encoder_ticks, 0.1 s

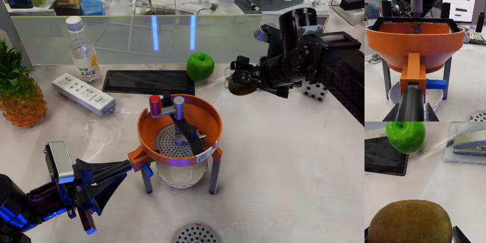R joints 6 132 122 -39 -18 17, 589 -177 132, 55 38 -74, 8 -91 -41, 66. L joints -12 114 31 87 50 -1, 362 86 126, 47 -88 4, -88 -47 -1, 20. Camera 71 -26 604, 65 -1 -76, -1 -100 0
2121,3551,3432,1608,1839,2237,66,1912,3341,2405,3041,2621,2032,20

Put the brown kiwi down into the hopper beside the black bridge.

2131,3503,3439,1534,1852,2367,60,1912,3341,2405,3041,2621,2032,0
